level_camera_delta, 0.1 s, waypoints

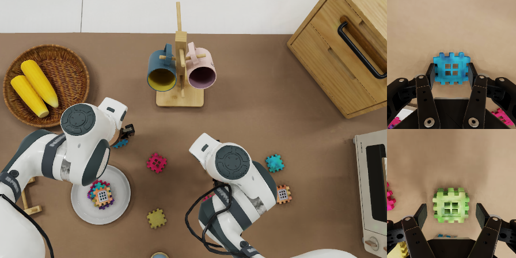R 73 881 15, -2 100 0, -9 0 100, 76. L -242 887 100, -3 100 0, 95 3 32, 52. Camera 911, 1 99 15, 100 -1 0

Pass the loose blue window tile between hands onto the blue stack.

R490440500497500537511 L520430490507506463490
